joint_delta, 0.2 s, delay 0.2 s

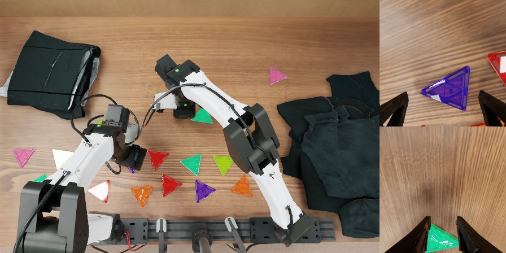R joints 39 139 117 -67 -1 -53, 373 41 30, 1 1 -100, 100 2 1, 35. L joints -7 86 41 -45 0 10, 218 224 26, 1 -1 -100, -29 -96 0, 86. Camera 26 28 899, 32 0 -95, -1 -100 0

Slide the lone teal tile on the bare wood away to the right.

R497507467520501501499 L501515470530501486499
